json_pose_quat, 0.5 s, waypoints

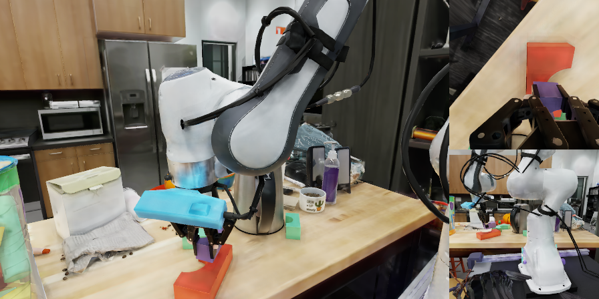R 354 273 85, 8 -12 -99, 84 54 0, 30. Camera -25 515 408, 76 -60 -26, -62 -78 -2
{"arm": {"position": [0.354, 0.273, 0.085], "rotation": [0.067, 0.476, 0.876, -0.035], "gripper": 0.030}}

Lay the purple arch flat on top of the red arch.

{"arm": {"position": [0.349, 0.277, 0.082], "rotation": [0.054, 0.480, 0.875, -0.047], "gripper": 0.000}}
